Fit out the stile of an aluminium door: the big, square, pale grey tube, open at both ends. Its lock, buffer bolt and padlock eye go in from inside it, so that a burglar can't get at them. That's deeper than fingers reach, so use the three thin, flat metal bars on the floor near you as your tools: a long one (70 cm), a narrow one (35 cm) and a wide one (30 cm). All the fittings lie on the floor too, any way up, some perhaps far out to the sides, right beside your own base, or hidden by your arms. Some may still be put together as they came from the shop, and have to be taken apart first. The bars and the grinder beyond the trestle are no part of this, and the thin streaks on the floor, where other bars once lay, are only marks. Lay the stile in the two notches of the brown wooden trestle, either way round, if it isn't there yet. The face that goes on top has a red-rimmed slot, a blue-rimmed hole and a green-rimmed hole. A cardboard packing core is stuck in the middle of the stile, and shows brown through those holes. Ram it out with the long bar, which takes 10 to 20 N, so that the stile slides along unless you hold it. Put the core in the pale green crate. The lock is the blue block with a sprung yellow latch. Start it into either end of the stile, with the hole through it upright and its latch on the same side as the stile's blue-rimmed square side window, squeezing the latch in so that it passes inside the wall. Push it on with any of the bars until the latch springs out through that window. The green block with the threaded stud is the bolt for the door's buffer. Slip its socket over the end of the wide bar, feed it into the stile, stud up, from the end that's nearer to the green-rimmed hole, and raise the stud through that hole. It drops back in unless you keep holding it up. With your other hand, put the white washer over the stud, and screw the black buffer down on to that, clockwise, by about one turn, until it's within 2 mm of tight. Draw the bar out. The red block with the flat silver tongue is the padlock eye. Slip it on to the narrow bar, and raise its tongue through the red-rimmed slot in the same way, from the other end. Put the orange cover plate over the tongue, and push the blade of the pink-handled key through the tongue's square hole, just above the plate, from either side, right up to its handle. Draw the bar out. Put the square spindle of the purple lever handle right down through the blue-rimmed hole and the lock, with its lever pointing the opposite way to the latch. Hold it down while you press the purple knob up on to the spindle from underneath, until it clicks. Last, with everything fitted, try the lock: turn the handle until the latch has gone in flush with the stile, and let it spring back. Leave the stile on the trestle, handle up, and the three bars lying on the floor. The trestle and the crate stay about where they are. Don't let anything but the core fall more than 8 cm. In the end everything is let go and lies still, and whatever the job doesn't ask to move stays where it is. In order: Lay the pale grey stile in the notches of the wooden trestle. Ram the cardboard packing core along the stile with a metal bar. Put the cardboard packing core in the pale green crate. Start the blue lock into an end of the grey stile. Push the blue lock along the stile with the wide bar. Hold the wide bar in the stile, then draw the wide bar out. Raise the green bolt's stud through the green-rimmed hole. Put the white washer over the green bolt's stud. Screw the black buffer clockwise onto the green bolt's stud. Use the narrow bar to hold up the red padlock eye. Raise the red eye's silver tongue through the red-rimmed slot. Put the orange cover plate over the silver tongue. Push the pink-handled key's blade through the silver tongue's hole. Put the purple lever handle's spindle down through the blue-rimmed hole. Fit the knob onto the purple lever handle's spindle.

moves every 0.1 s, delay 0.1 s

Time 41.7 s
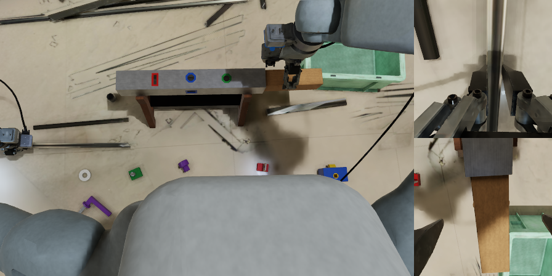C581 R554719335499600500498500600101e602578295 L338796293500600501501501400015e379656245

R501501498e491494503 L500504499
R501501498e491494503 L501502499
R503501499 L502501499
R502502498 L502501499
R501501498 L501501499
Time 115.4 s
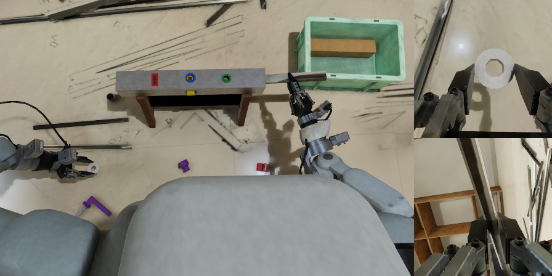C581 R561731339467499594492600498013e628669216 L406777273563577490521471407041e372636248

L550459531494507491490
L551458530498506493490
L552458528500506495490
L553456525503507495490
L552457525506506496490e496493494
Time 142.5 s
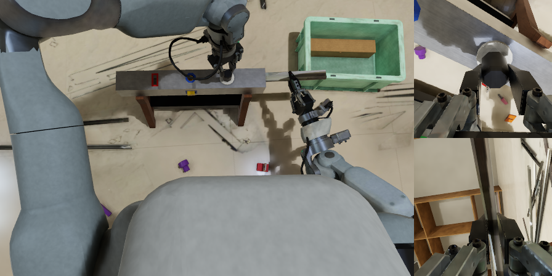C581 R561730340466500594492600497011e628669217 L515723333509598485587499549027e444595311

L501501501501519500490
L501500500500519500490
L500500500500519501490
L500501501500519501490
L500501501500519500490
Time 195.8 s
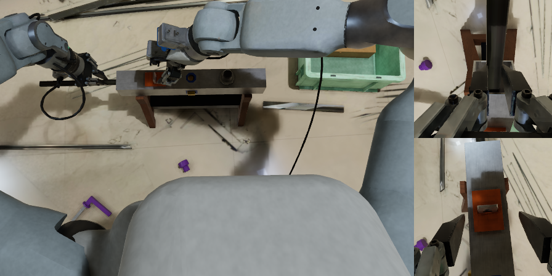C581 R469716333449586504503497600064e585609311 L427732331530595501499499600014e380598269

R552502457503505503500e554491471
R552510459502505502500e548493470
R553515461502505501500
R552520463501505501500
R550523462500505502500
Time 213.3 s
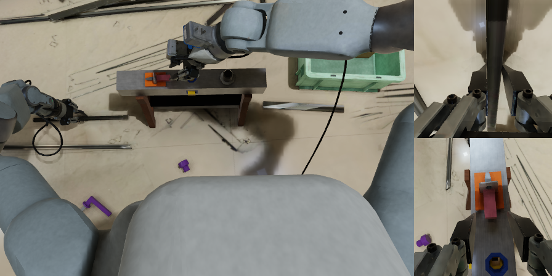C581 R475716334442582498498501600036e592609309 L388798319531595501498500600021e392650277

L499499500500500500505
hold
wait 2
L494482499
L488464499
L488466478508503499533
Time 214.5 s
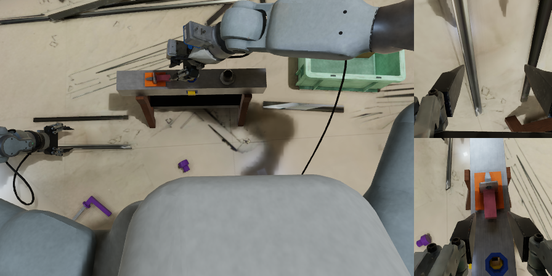C581 R475716334442582498498501600036e592609309 L383784298531593520505477597063e373628257

L516493434501480496500
L515495435498475496500
L509498434495473496500
L505500434494473495500
L499502436494476496500
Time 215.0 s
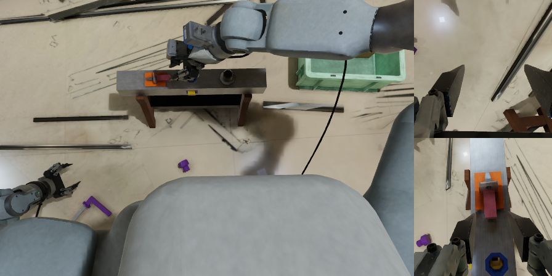C581 R475716334442582498498501600036e592609309 L389780268525590535466474590063e368621237

L497503437494478496500
L495503446495482497500
L496503452495486497500
L497503464497489498500
L496503469497491499500
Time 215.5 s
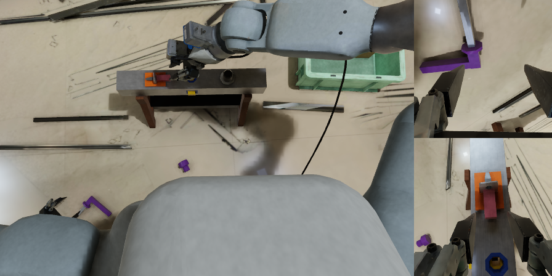C581 R475716334442582498498501600036e592609309 L387781239516592537431484570063e368624236

L498502479498494499500e500505497
L498501486498497499500e499502494
L498500495
L498500499
hold
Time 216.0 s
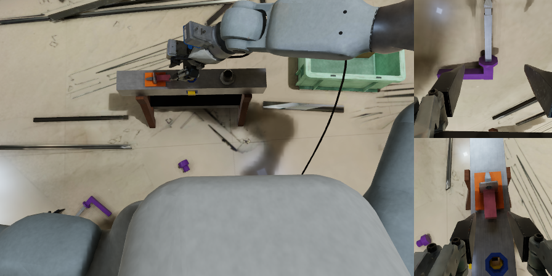C581 R475716334442582498498501600036e592609309 L387781232515592535425487565063e368627236

hold
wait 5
L503514503501500499471
L505525505501500498471
L508527505501501498479
L502517502500500499494
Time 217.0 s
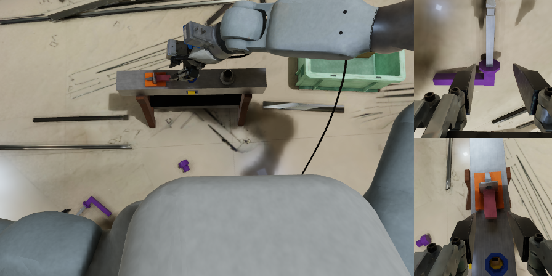C581 R475716334442582498498501600036e592609309 L388786233516592536425488565040e370633240

L502513502e502510496
L502513504e501508493
L502512505
L503510503
L504508504
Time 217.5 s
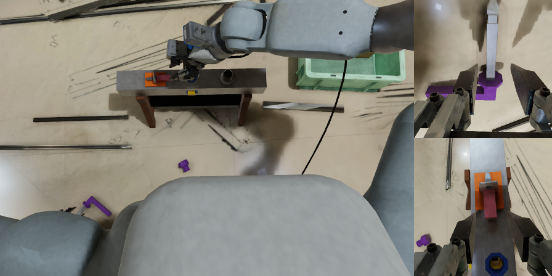C581 R475716334442582498498501600036e592609309 L389794235517592537424488564035e372640240

L503508503
L503508503e500505494
L503507502e500504492
L501505502
L500503501500501501466
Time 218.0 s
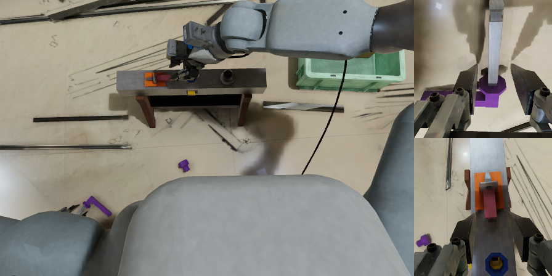C581 R475716334442582498498501600036e592609309 L390798236517592537424488564035e372643239

L502502501500501500466
L502501501500500500477
L502501501500500500491
L503501501500500500491
L503501501500500500491
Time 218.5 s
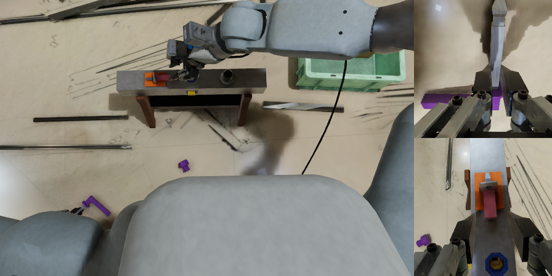C581 R475716334442582498498501600036e592609309 L389798236516592536425488565010e372643239

L503501501
L503501501
L502501501
L502501501
L502501501
L502501501
L502501501
L502501501
L502501501
L502501501
L502501501
L502501501
L502501501
R509479504493505501524 L503483502501500500491
R518458507487509503524 L505466504502500500491
R523446517487512504517 L516464516509498501491
R524447516486512504505 L531471529516498502491
R523447514486512504500 L543475533518499501491
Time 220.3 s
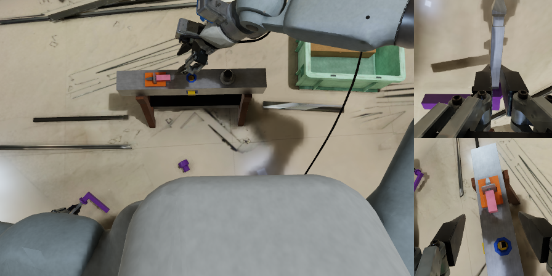C581 R481701335439579490510520597059e600603305 L392787242513588545425479563010e370636237

R523447515487512503500 L542477531517499502491e502512494
R520454512489510503500e510474486 L540476531516499502491e502512494
R517460512490508503500e505473488 L539474532516498502491
R515476509494506501500 L539472534515499502491
R511486508497504500500 L541470536515500501491
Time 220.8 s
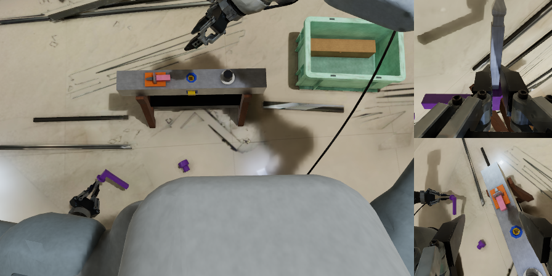C581 R490678340433572483524542587060e606592298 L411774261506570571427455551010e372642236

R506493502498502500500e495483497 L539468538515500501491
R504495503498502501500e491479498 L539468539514500501491
R504498502 L538466540513501501491
R504499502 L537464541512502500491e502505499
Re490484499 L535463540511502500491e500501497
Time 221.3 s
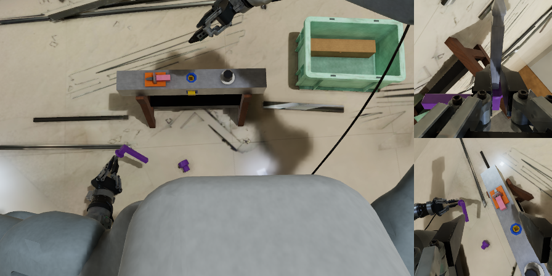C581 R493675342432571483527545585060e605586297 L429758282505551586430440539010e374648239

Re487479500 L533462538510502500491
R503501501 L533461538509503499491
R503501501 L534459540508504498491
Re490487500 L533458540507505497491
Re486483500 L531456539506505497491
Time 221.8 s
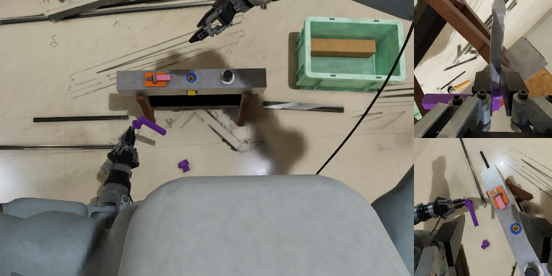C581 R493675342432571483527546585060e602580296 L446739302510537592433434534010e374647241

R502501501 L529455539505506497491
R502501501 L529454539505506496491
L528453539504507495491
Re489489500 L529453537503508494491
Re487486500 L526453536503508493491
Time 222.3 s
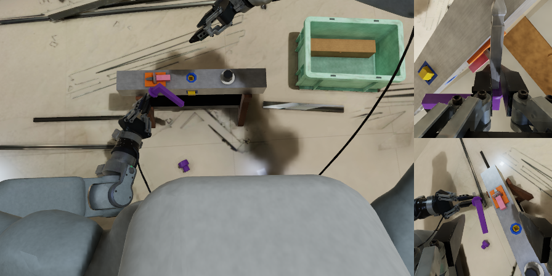C581 R493675342432571483527545585060e598577296 L460721319523531592433436538010e372641243

R502501501 L526455533502508493491
R502500501 L521460529501508494491
L518463525501507493491
Re492492500 L513471520501505495491
Re490491500 L511476516501504496491
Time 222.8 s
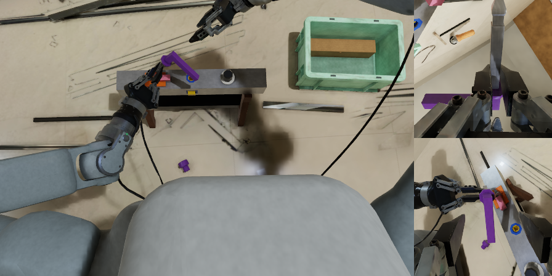C581 R493674342432571483527546585060e595573296 L472701336540526588432444548010e370632243

R502501500 L507483510501503497491
L503488507
L501494503
L500496502
hold
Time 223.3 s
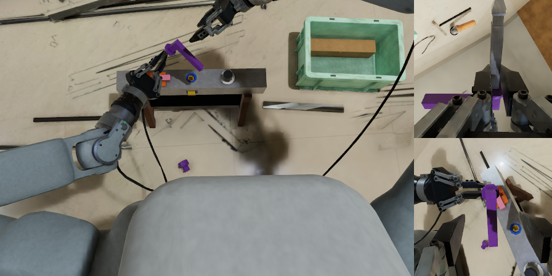C581 R493675342432571483527545585060e593571296 L475695339544524586432446550010e370631244

hold
R490511499500500500480
R483519499500500501481
R482521496500500501486
R488514499
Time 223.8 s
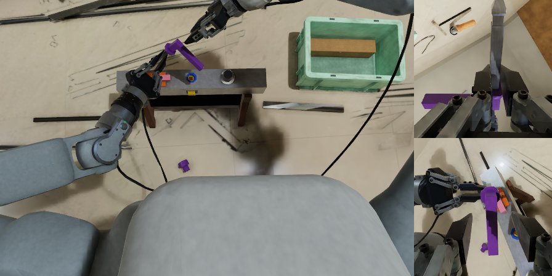C581 R490678341432571484527545585044e591573298 L475695340544524586432446550010e370630244

R489510497
R489510497
R490509498
R492508498
R493506499
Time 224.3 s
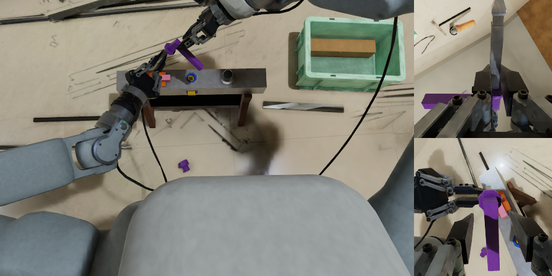C581 R484684340431571484527545585041e588576301 L475695340544524587432446550010e370630244

R494505500
R494505500e501509504
R494506500e502510504
R495504499
R498502500500500500460
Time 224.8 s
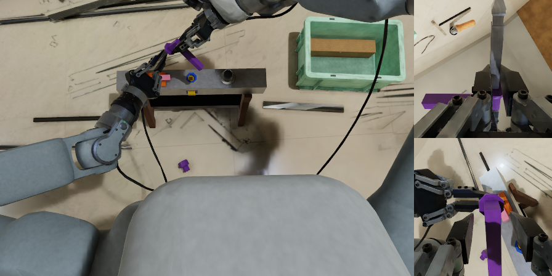C581 R481687340431571484527545585041e587579303 L475695340544524587432446550010e370630243

R499501501500500500460
R500501501500500500473
R500500501500500500486
R500500500500500500485
R500500501500500500485
R500500501
R500500500
R500501500
hold
L500501500499501500520
L500501500499501499520
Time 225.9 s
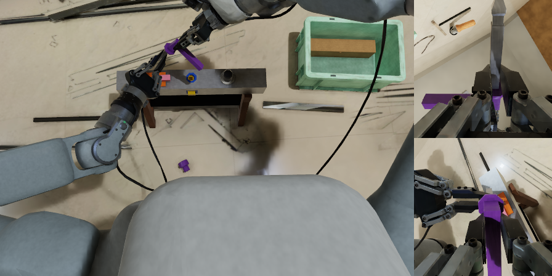C581 R481687340431571484527545585016e587579303 L475695340544524587432446550010e370630243

L499500500500500500517
L498502500500499501505
L498502500
L500502499
L500502499
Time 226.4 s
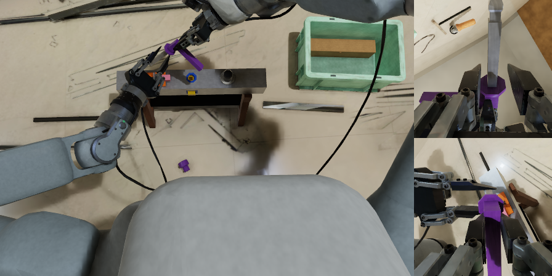C581 R481687339431571484526545585016e587579303 L475694340544524586432446550029e370629242

L490498483
L481493467
R501501500503493498490 L483504464493497498500
R502502499506485497490 L490514470487495496500
R501503499510478497490e487506507 L500527480479492495540
R503505500512474496490e487508508 L506538488474489494540
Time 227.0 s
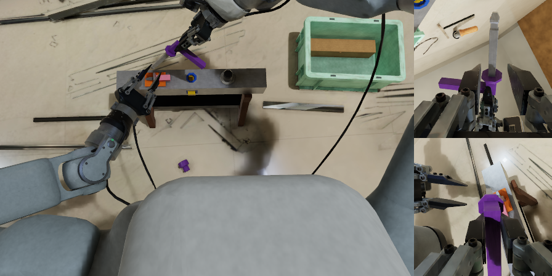C581 R482688339436574478514539591016e583579304 L468697327540533585427455552034e368624235

R500503499512473496490 L514537490475488493540
R499503499512473496490 L512538490475487495533
R502504499512473496490e484505507 L512540487475487496521
R504504500513473495490e489507506 L512540487476485496510
R499503499512473497490 L509543484477483497500e519539524
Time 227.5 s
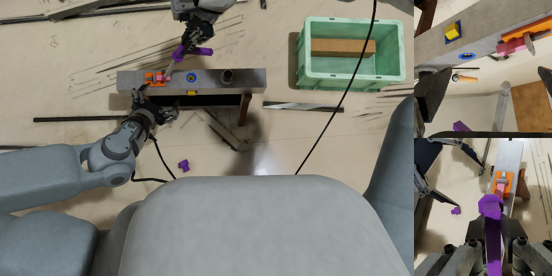C581 R485691338455584469472520594016e575581307 L473716321528565571412487546088e371633246

R498503496512472496490 L508546481478483498500e521541519
R502504497512472495490 L507551474477481498500
R503503498512472495490e493506503 L506552472478479499500
R504504499512473495490e500510504 L505554466480478500500
R497503495511474498490 L504555462482477501500
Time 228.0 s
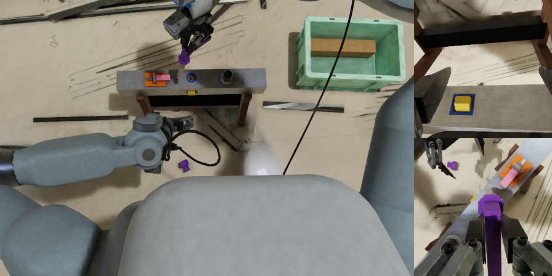C581 R487694338480594474426503567016e567582308 L477742308510590543401507509090e383654258

R499504493511473496490 L502556457483477501500
R501503493510474495490e496502501 L501555455484477501500
R502503495510476496490e503508503 L499552454486479502500e521533485
R499504493508478498490 L500548456488481502500e518529483
R499504492507481497490 L499537465490486501500
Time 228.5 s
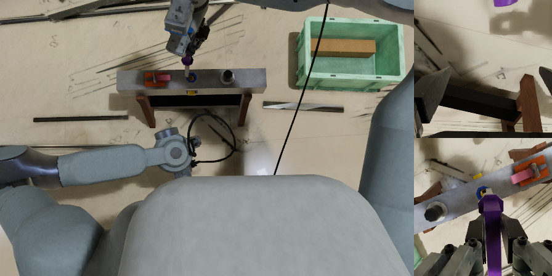C581 R488696338494599488404498528016e566583309 L480768287498598519406504467090e395671257

R501503494507483496490e503507502 L499526476493491501500
R502502496506485497490e508513504 L499517485496493501500
R498502493503488499490 L500513487496495500500
R499501495502492499490 L500509491497497500500e502500503
R500501497501495499490e505509503 L500506494e502498506
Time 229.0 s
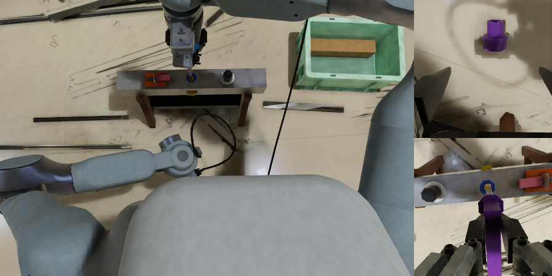C581 R489697337500600499400500502016e567585310 L480778277496600508412500453090e399677253

R500500498e506509503 L501503497
R499501496 L500502498
R500501498
hold
hold
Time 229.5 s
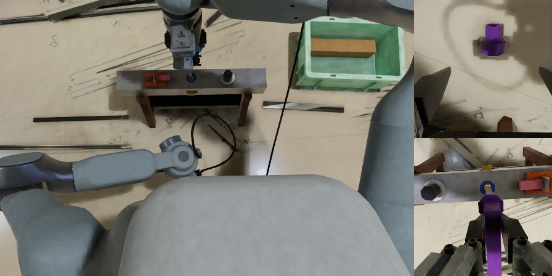C581 R488697336501600500400501499016e567587310 L480779277495600508412500453090e399677255

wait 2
R500504499 L500515499500500500471
R500508499 L499530498500500500471
R500509499 L496530495499500501479
R500511499e504515504 L495524496499500501494
R500512500e505519505 L498521499
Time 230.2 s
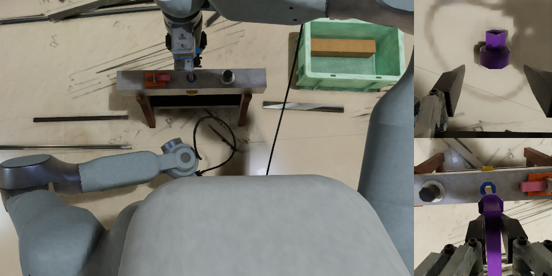C581 R489699336501600499400501498016e567588311 L480788276496600508412500453062e401679254

R498513498 L497519498
R499512500 L497516498
R499514501 L498511498
R500517500 L499508498
R500522499e502523504 L499504498
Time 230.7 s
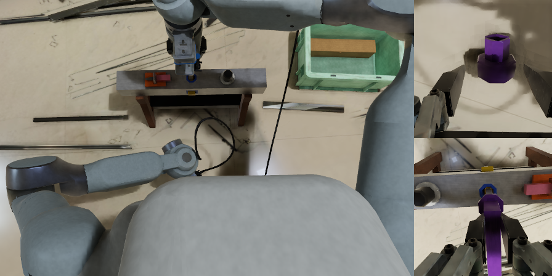C581 R489705336501600500400501498016e568595313 L480796277496600508412500453062e403681253

R500525499e503528505 L499502497
R499524498 L499501497
R499519499 L499501498
R500516500 L499501498
R499510500e503516501 L499500498
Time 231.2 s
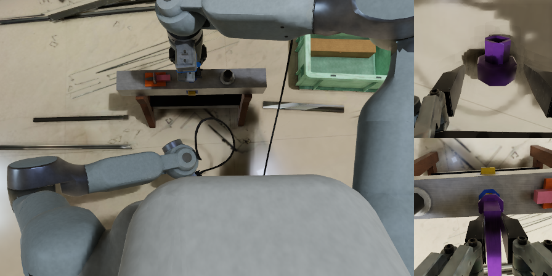C581 R489717336501600499400501498016e568605314 L480797277496600508412500453062e404681253

R499508500e504517501 L500500498
R498508499 L499500498
R500508500 L499500498
R500507500 L500500498
R500508500 L500500498
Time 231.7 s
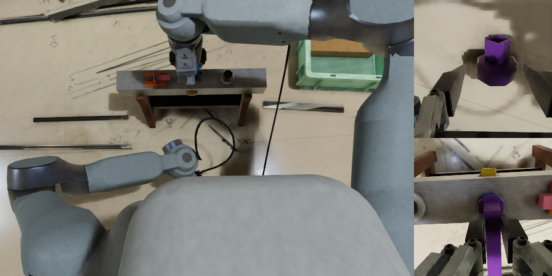C581 R489721336501600499400501498016e569611315 L480797277496600508412500453062e404681253

R500509500e502512500 L499501498
R500507500e502513500 L499501498
R499503499 L500500498499500500460
R499502500 L500500498499500500460
R499502500 L499500499500500500460
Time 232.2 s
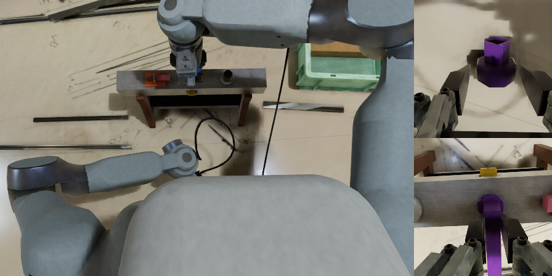C581 R489723336501600500400501498016e569614315 L480797277496600507412500453051e404681253

R500502499 L499500499500500500465
R500502499 L499500499500500500465
R500502499 L499500499500500500465
R500502499
R500502499
R500502499
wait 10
R500502499501503500490 L500493500
R500502499501506500490 L500487500
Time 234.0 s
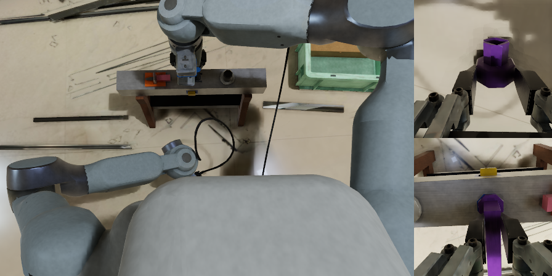C581 R489723336501600500400501498016e569614315 L480797276496600507412500453036e404681253

R500502499500506500490 L501486501
R500502499499504500490 L501487503
R500502499499503500490 L501490503
R501502499500504500490 L501491503
R501502499500504500490 L501492502
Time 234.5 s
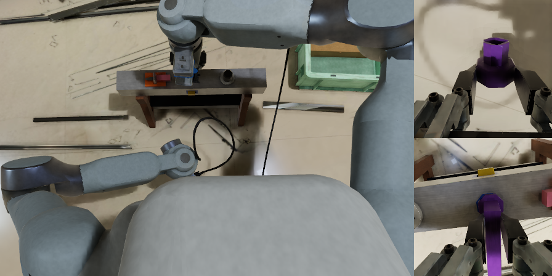C581 R489723336501600500400501507016e569615315 L480791276496600507412499453036e402680253

R500502499 L500492502
R500502499500502500490 L500494502
R500502499500509500490 L500496503
R500502499500515500490 L500498502
R500502499500517500490 L500499502
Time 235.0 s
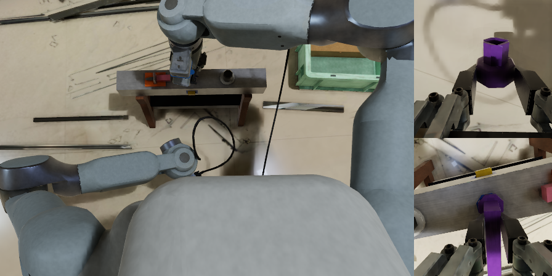C581 R489723336501600500402501518016e570615315 L480788276496600507412500453036e401679253

R500502499500517500490e504509499 Le500497507
R500502498499517500490e504509499 Le500496508
R500502498499517501490
R500502499500517501490
R500502499500517500490
